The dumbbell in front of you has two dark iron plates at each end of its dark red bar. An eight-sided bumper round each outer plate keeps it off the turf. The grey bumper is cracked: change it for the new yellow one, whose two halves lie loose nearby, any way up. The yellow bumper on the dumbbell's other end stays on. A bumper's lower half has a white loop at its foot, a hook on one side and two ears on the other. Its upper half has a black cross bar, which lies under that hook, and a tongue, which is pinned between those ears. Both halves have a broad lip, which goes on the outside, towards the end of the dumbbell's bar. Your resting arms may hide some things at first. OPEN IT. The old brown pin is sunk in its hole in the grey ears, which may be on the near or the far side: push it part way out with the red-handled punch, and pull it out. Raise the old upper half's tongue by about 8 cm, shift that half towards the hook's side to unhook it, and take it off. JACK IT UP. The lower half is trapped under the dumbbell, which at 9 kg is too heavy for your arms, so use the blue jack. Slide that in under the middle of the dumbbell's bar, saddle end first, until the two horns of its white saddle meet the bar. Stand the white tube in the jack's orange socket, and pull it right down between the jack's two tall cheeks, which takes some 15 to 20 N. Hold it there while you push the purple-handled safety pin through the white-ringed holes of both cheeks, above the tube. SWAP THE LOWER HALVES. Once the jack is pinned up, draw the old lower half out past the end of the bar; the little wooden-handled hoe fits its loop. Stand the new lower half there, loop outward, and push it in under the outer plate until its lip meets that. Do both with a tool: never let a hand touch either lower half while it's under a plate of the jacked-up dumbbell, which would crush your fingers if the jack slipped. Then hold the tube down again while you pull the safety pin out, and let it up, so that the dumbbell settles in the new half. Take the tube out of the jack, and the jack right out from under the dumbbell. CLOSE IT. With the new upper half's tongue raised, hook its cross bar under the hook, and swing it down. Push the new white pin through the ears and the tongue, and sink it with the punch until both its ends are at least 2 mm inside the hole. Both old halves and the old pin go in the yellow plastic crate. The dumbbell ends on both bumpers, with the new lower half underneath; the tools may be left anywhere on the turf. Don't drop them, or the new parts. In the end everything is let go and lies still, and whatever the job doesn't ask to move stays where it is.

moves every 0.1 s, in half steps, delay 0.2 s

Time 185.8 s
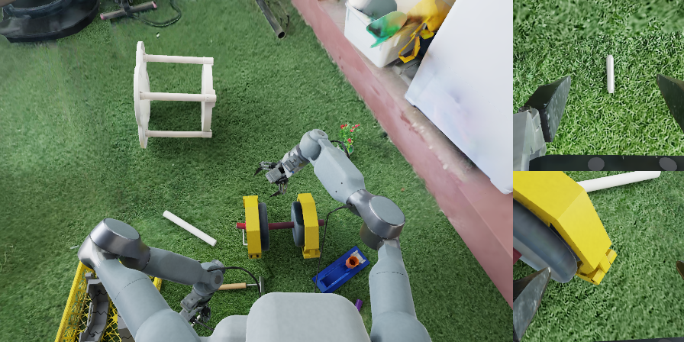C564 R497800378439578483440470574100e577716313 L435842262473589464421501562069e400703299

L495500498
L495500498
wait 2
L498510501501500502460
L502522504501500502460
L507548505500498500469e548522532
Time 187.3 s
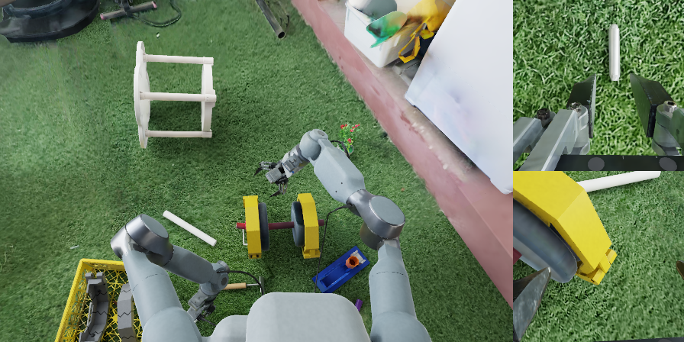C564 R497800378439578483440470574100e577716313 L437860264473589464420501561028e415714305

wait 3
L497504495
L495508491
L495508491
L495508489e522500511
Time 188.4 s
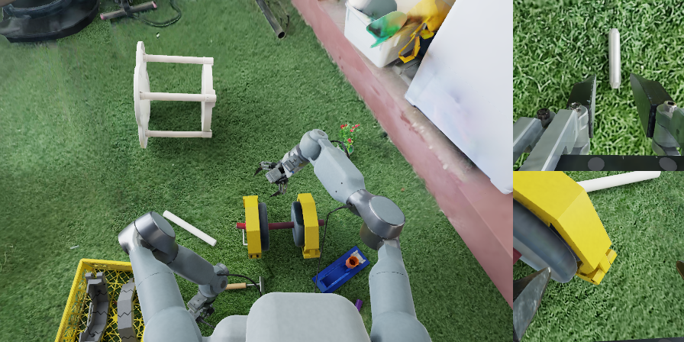C564 R497800378439578483440470574100e577716313 L435863263473589464421500561028e420715308

L501508497e519502511
L501508497e522500511
L498506501
L496506502
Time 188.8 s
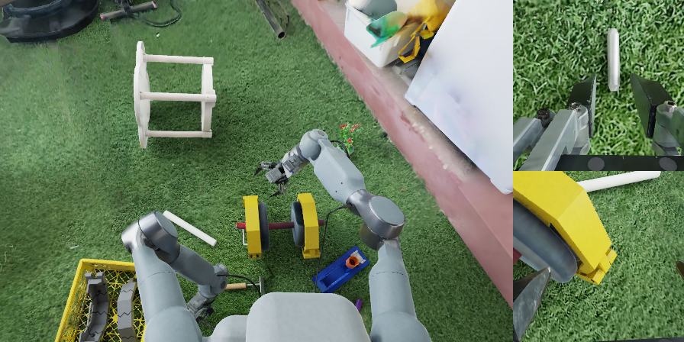C564 R497800378439578483440470574100e577716313 L435864263473589464421501561028e421715308

L500504500500498500472
L501502497498498501472
L501500497497500499483e509500504
L504502498499500498492
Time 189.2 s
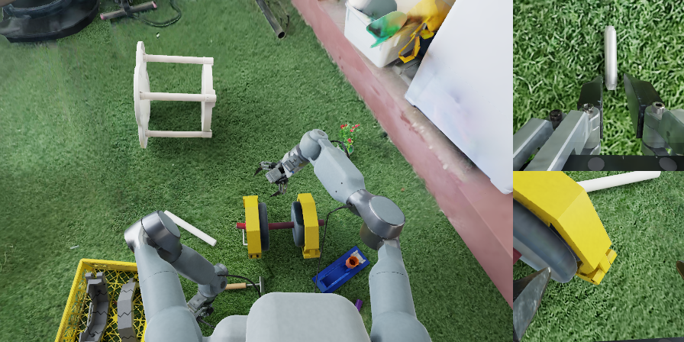C564 R497800378439578483440470574100e577716313 L435865263473589464421500561013e423715309

L500500500500500500492
L500500500500500500492
L501500502
L501500502
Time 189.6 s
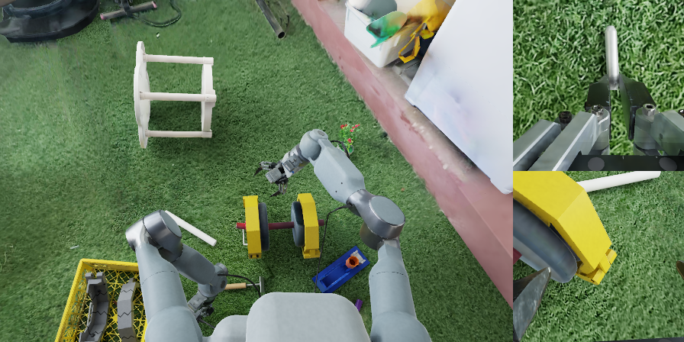C564 R497800378439578483440470574100e577716313 L435865263473589463420501561009e423715310

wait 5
L498484501
L498468501
L508450525507482501492
L517438547511466499492
L531440587517450498492
L540446610520438499492
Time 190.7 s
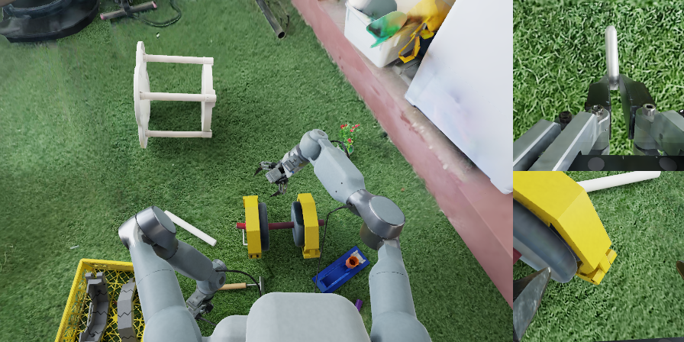C564 R497800378439578483440470574100e577716313 L435859265474589463418499557009e421710310

L539458626522434500492
L536466628522432500492
L529476633520432499492
L527484637517432498492
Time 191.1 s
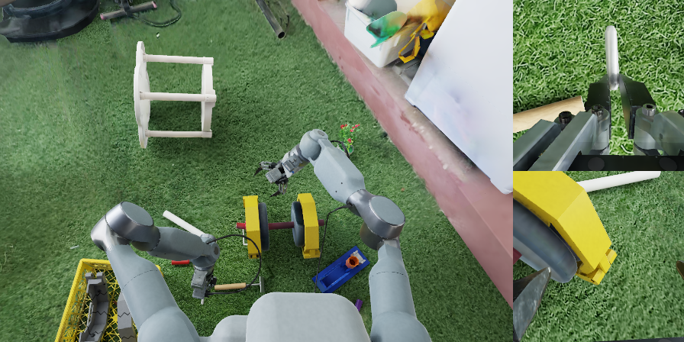C564 R497800378439578483440470574100e577716313 L443848288491594468401494511009e409697307

L523494643515430499492
L521502644513430498492e487526484
L519510643509430495492e495542485
L518516641506428490492
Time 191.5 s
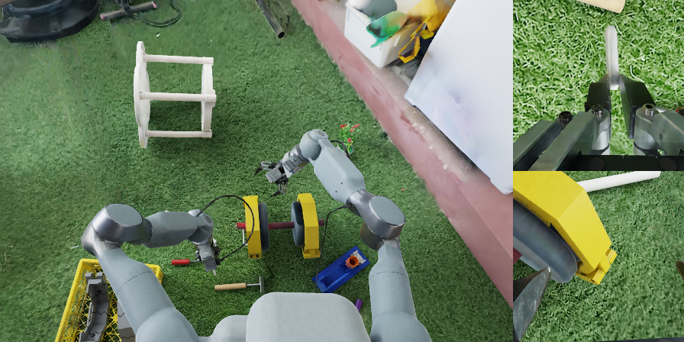C564 R497800378439578483440470574100e577716313 L450845315506597478408497461009e405696305

L513516641501430488492
L515512640498430487492
L515502640495430487492
L516494633492432484492
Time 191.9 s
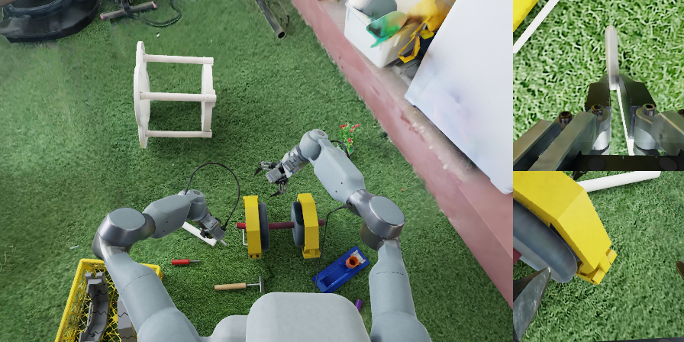C564 R497800378439578483440470574100e577716313 L456847343524596486440503420009e408704304

L516476624494436483492e534550501
L515462614494438483492e526538498
L521458586495452485492
L525462563499470489492
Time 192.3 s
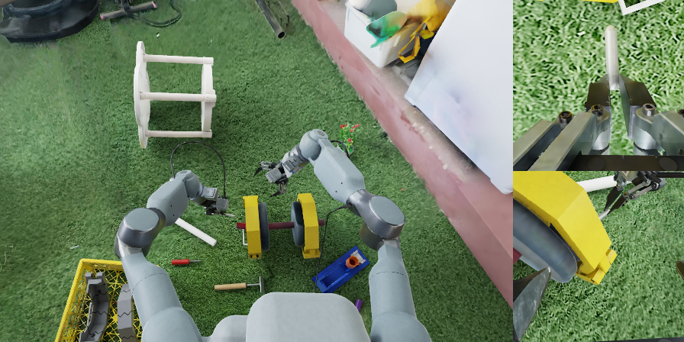C564 R497800378439578483440470574100e577716313 L461843369540592496483503401009e415714306

L527480531500486496492
L527490513
L519498502
L511498499
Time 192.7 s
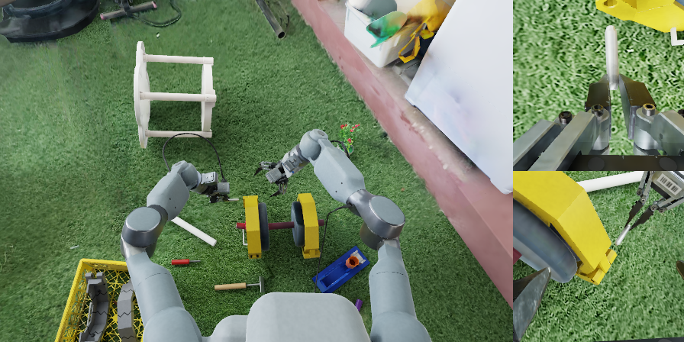C564 R497800378439578483440470574100e577716313 L465837379545589503503502400009e418715306

hold
hold
L508500498501498497492
L515500495
L519502493
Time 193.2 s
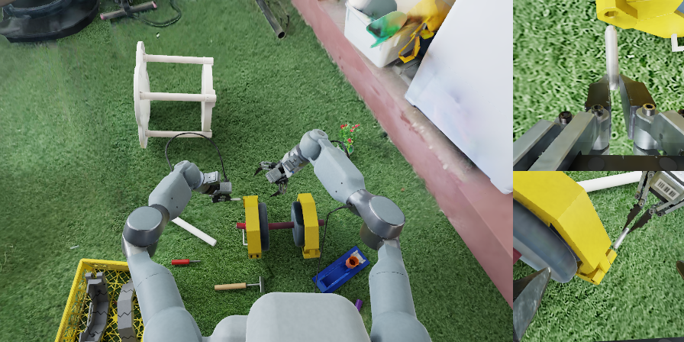C564 R497800378439578483440470574100e577716313 L467837380545589503503502400009e418715307

L522502495
L521500498
L519500497
L511500499
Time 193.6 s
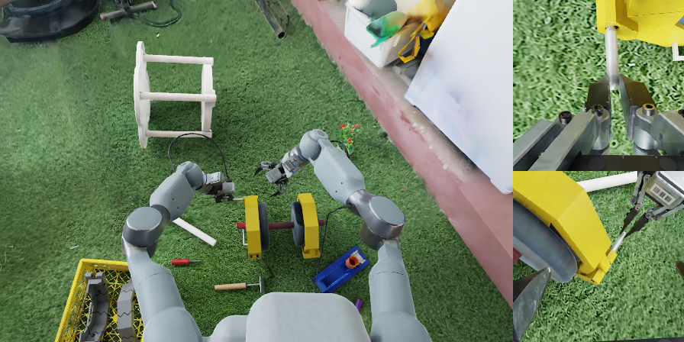C564 R497800378439578483440470574100e577716313 L469837380546589504504502400009e418715307

L506500499
hold
hold
hold
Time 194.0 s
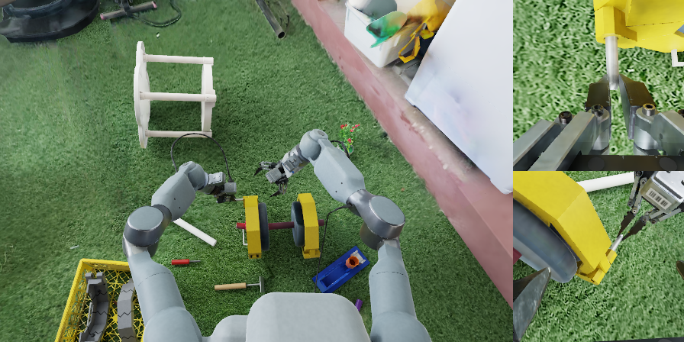C564 R497800378439578483440470574100e577716313 L471837379546589504504502400009e419715307

L512500501
L521500501
L528500502
L530498501
L522498500
L516498501
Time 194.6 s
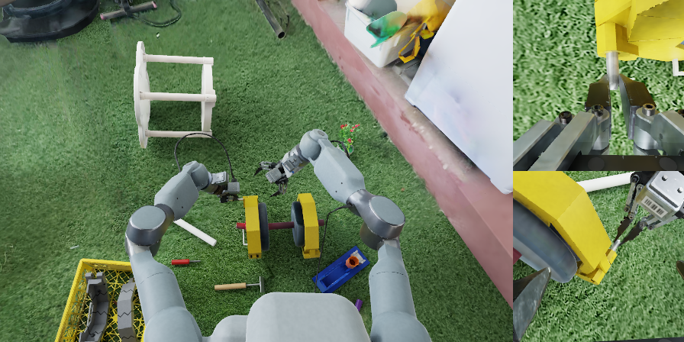C564 R497800378439578483440470574100e577716313 L475837380546589504504502400009e420716308

L507500501
L506500499
L504500498
L504498498
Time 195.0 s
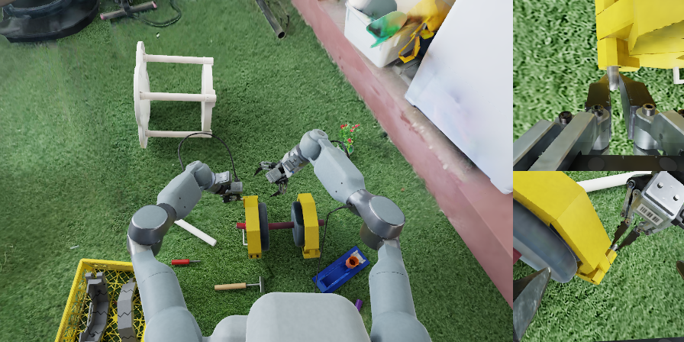C564 R497800378439578483440470574100e577716313 L477837380546589504504502400009e421716308

L504498498
L504500498
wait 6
L502498499499500498518
L502498499499500498518
L488492499500498500515
L471484501
L447472493
L429464484
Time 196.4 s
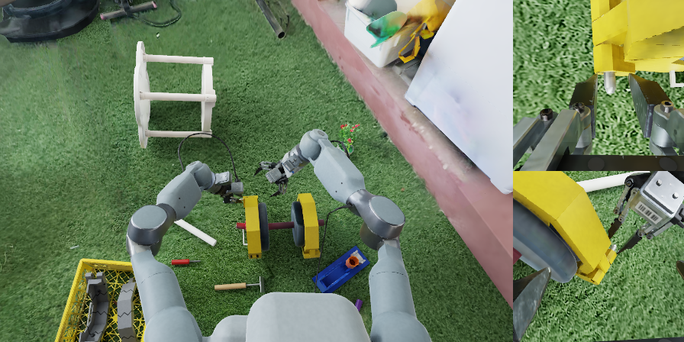C564 R497800378439578483440470574100e577716313 L478837379547588503503502400025e421716308

L421480455498498505540
L425496432499500507540
L426506407499502507533
L419506398497500508514
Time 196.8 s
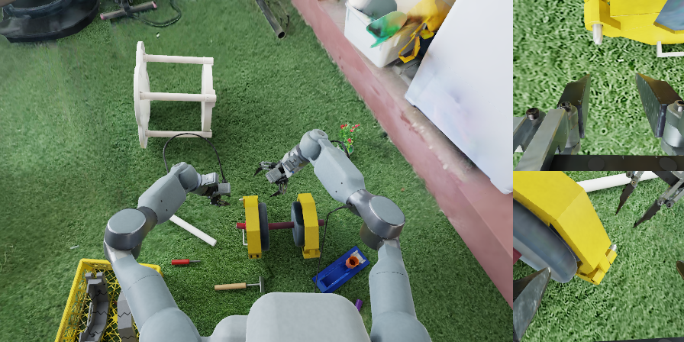C564 R497800378439578483440470574100e577716313 L464831374545589504505502400047e407709302

L416506392496498506505e419480420
L419506393498500505500e426484416
L417506394498498505500
L418506396497498508500
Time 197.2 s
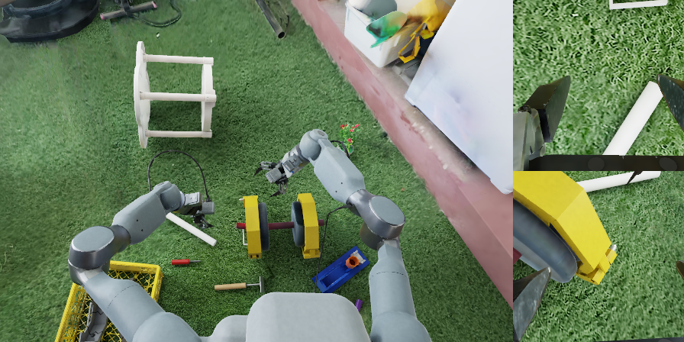C564 R497800378439578483440470574100e577716313 L450832357541591504505502400070e393704290

L417508394497500508500
L419508393496500506500
L430508410498498505500
L440508425498498505500e474486439
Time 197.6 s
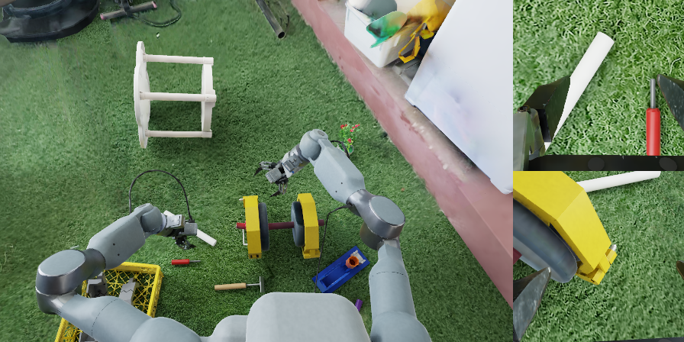C564 R497800378439578483440470574100e577716313 L431833334537593503505501400070e381698273

L460504448
L473502469
L487500488
L490502494
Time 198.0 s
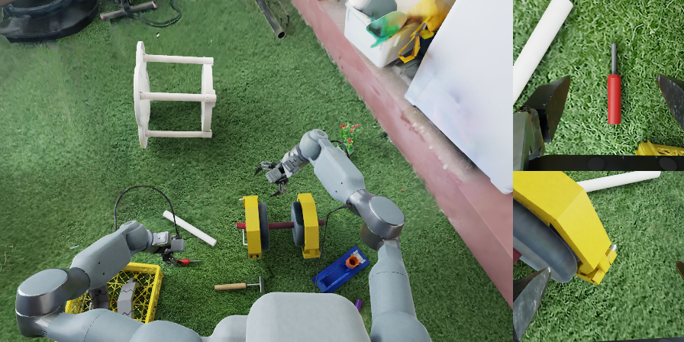C564 R497800378439578483440470574100e577716313 L421834321535594502506500400070e376695263

L492502497
L490502498
L490502498
L490502498
L490502498
L490502498
L492502497
L493502499
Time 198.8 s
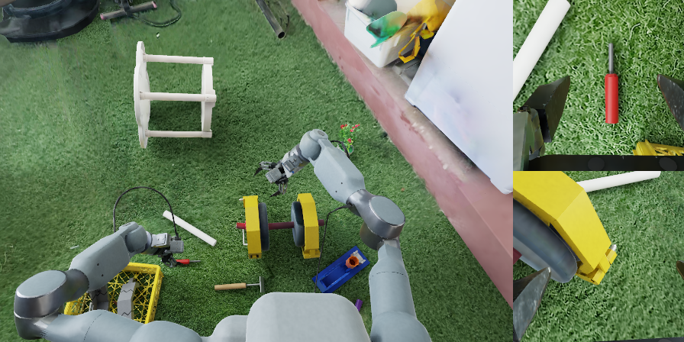C564 R497800378439578483440470574100e577716313 L421834320535594502506500400070e376695262

L495500498
hold
hold
hold
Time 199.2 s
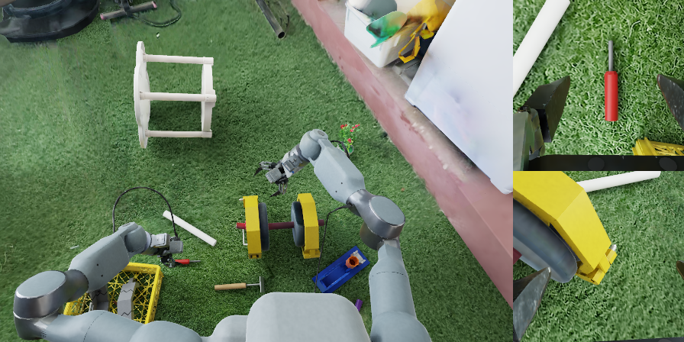C564 R497800378439578483440470574100e577716313 L420834320534594502506500400070e376695262

hold
L497512499499500503472
L495526498500500504472
L489556496498500510480
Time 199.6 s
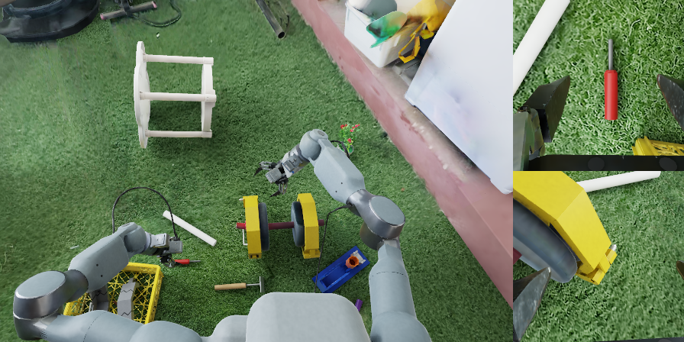C564 R497800378439578483440470574100e577716313 L420834320534594502506500400066e376695262

L480580492498500514495
L480586492498500514500
L479584490497500513500
L489570496500500509500
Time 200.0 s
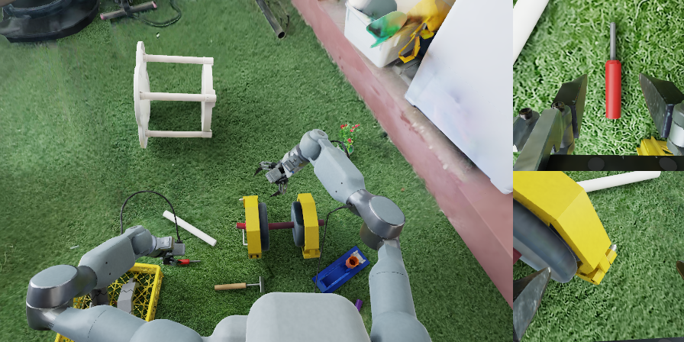C564 R497800378439578483440470574100e577716313 L417846320527596502506501400043e379700267

L498556496
L503544496
L506542499e517538507
L505530502e513530503
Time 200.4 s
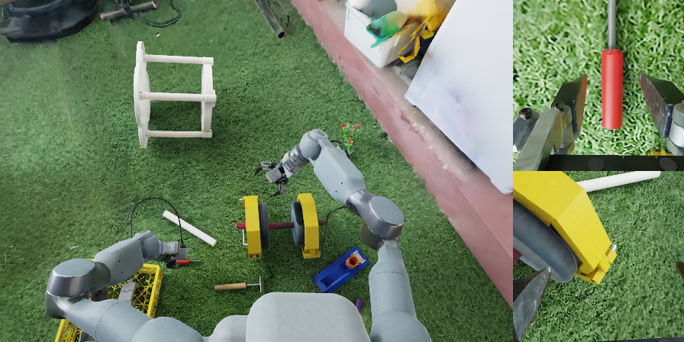C564 R497800378439578483440470574100e577716313 L416859319522597502506501400043e383708272

L505520502
L502508504500500500460
L504504503500500500460
L504500503500500500470
